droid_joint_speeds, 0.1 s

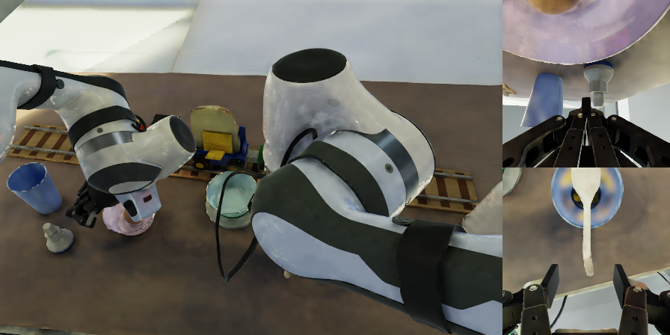R joints 19 -13 31 -131 9 118 63, 287 -24 171, -3 -1 -100, -28 -96 1, 55. L joints -29 -3 2 -143 42 102 31, 365 428 83, -13 78 -62, -98 -18 -3, 1. Camera 9 2 705, 63 8 -77, 9 -100 -3

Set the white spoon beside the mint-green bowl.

[0.02, -0.02, 0.00, -0.03, -0.05, 0.05, 0.02, 0.36, 0.00, -0.02, 0.00, -0.02, 0.01, 0.03, -0.02, 1.00]
